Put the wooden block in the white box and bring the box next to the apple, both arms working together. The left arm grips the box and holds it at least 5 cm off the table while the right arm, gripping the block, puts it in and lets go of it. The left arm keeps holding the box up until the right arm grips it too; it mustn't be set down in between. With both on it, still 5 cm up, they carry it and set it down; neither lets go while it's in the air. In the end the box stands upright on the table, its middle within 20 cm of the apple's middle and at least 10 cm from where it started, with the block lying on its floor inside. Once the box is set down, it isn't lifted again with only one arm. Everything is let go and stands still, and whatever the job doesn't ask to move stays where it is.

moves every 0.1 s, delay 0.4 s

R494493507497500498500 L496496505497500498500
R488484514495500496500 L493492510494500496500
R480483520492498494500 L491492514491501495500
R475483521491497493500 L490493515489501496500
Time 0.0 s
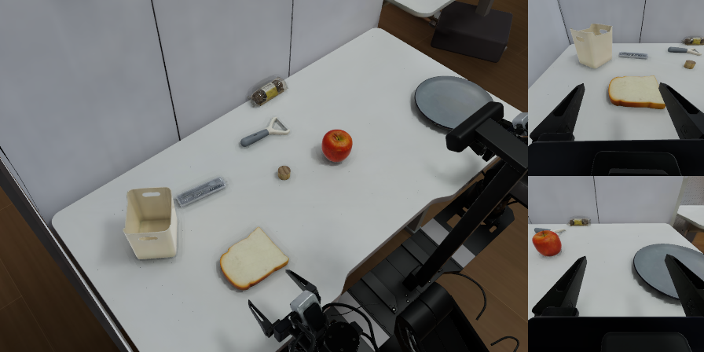C553 R628712457435497576576499565095 L501716352437503577577499563094

R473485520490496493500 L491494515489502496500
R471487520491496494500 L490494514490501496500
R467489518491495494500 L490493515491502497500
R464492516491493494500 L490494515491502498500
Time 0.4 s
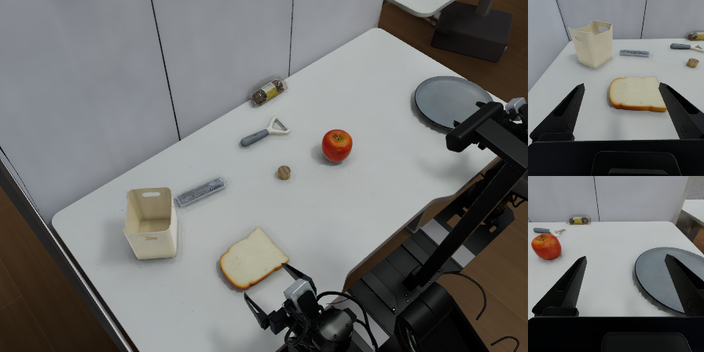C553 R622707462434505575575500566095 L498713355437511577578501563094

R477494511495496496500 L494496511493502498500
R476496510495496496500 L493497511493502498500
R470497509494495496500 L492495513493503499500
R462498511493494494500 L490495515491503498500
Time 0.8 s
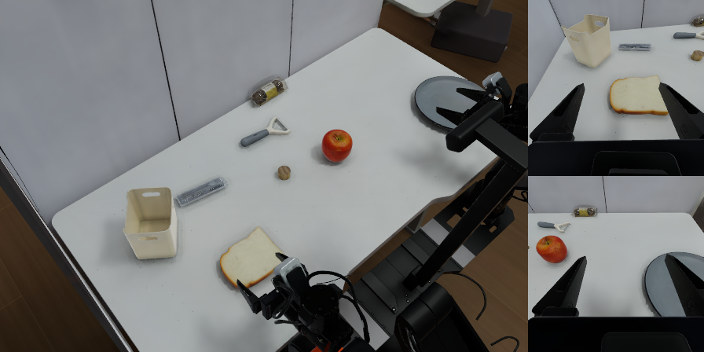C553 R611703470430521569571502571095 L495711360439523576579506561094

R475499507496496496500 L492497509494501498500
R474500505496496496463 L492497510494502498460
R469502503495496495463 L491497512493503498460
R461503504493494494476 L487495514492503498460
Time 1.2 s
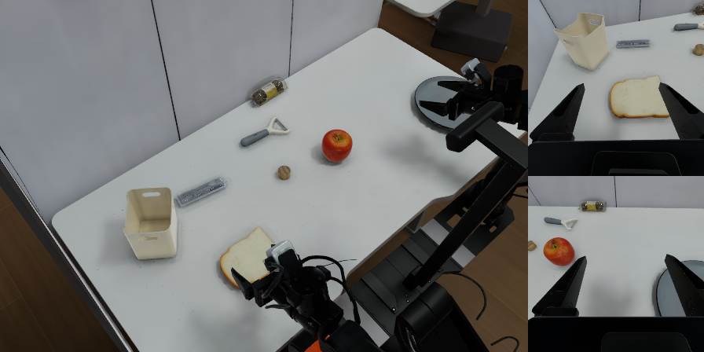C553 R600702473427530562566505575095 L493709364442530576581511558094

R473503502495496495495 L491498510494502498473
R474503500497496496500 L490498509494502498486
R469504497496495495500 L489498511493504498500
R462506496495494494500 L486496514492504498500
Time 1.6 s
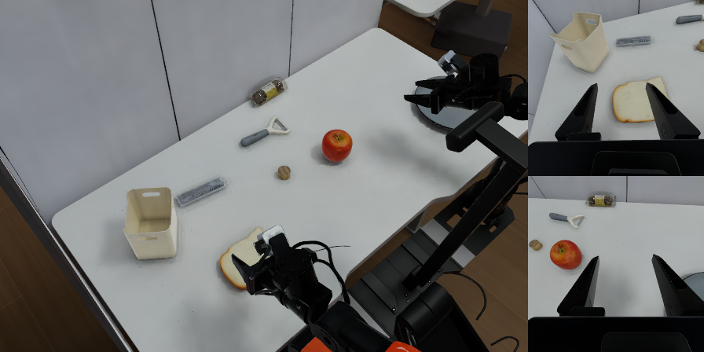C553 R589702475426539555562506579061 L490707368445537575583515554055

R474504498497496495500 L489498509495502498500
R474504496497497496500 L489498510495503498500
R470506493497496495500 L486498511494504498500
R462508490496494494500 L483496514493505498500
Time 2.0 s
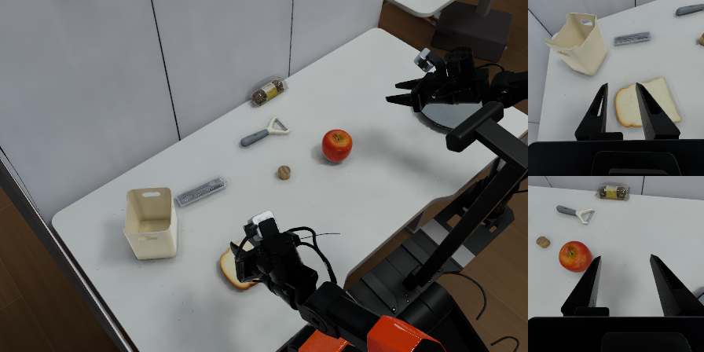C553 R578704475425547547557507582059 L486706372449545573586519548035

R475507493497496495500 L487499509495503498500
R476505492498497495500 L487500509495503498500
R472506489498496494500 L485500510494505497500
R464508485497494494500 L481497512494505497500
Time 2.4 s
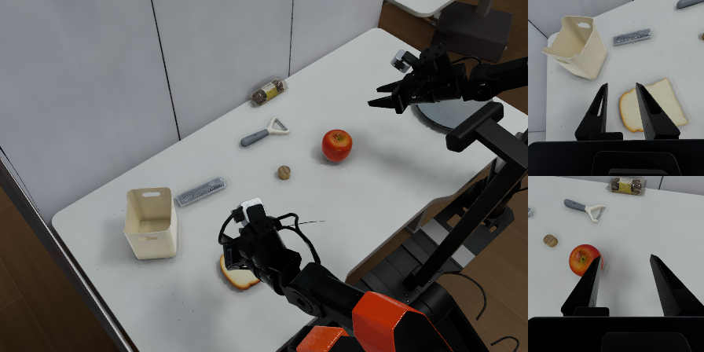C553 R566706473426554540552508585059 L482705376453551572588521542035

R476508490498497496500 L485499508496503497500
R477507489498497496500 L484501508496504497500
R474508485498496494500 L482501509495505497500
R467510482498495493500 L477500511495505496500
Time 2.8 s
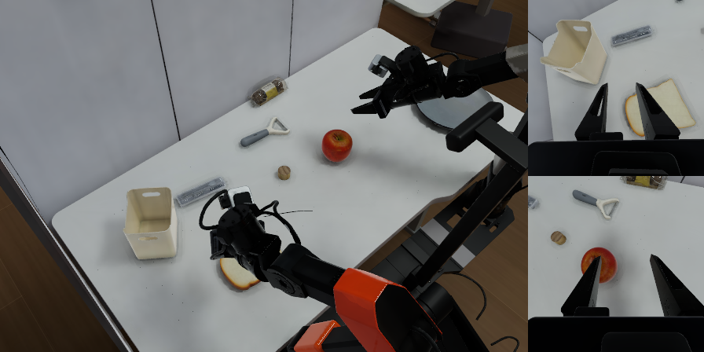C553 R556709469428561534548508587059 L477704379459557571591522535035

R478509487499497495500 L483501508497504496500
R479508486499497495500 L482503507497504496500
R477510482498496494500 L480503507496505495500
R469511478498495493500 L474503508496506495500
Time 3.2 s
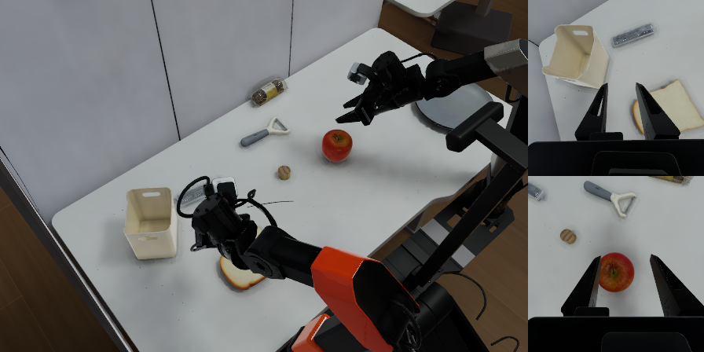C553 R546712464431567528544508590059 L471703382465563570594522527035

R480510485499497495500 L481504506498504496500
R481509484500497495500 L482507505498502495500
R480511480500496493500 L482507504498504494500
R475513475499495493500 L478506505498505494500
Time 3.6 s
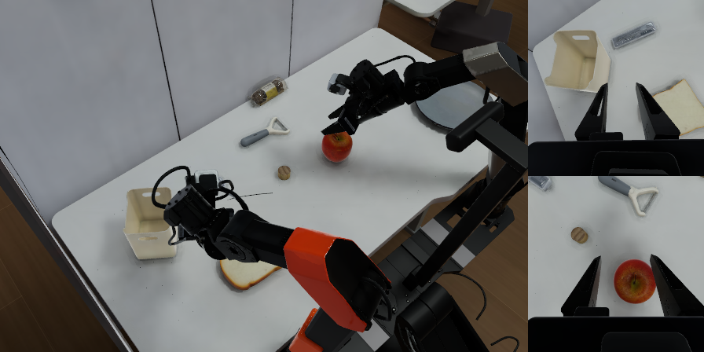C553 R537716458436573523540507591059 L465703385473567569596519519035

R483512483499497494500 L483507503499502495500
R487509486500498495500 L487507503499501495500
R489508487500498495500 L490506502499502496500
R489506486500498496500 L489505502500502497500
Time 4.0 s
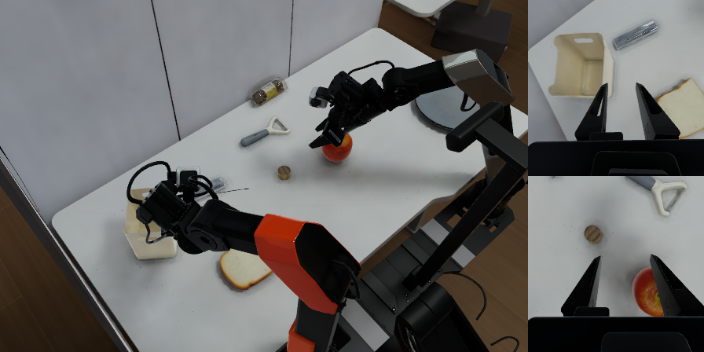C553 R529721450441579518536505593059 L459705386482571568598513513035

R491508489500498496500 L491506502500501497500
R492506492500499497500 L493504502500501497500
R495503495 L496502502
R496503495501499498500 L496502501
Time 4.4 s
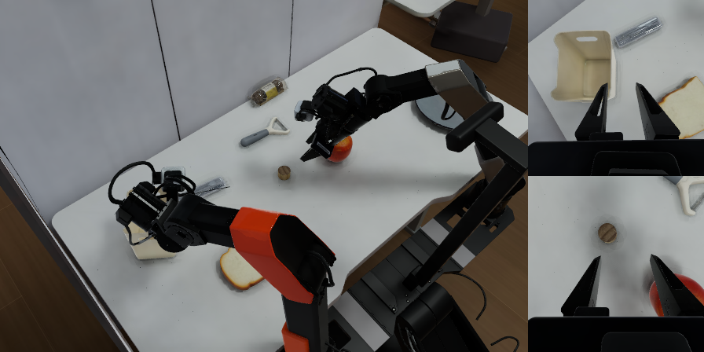C553 R524725445447583516533503594059 L454707387487572568599508510035

R497503495501499497500 L496502501500501499500
R496504494501499497500 L496502501500501498500
R496505495500499498500 L496502501
R497504495500499498500 L496503501500501498500
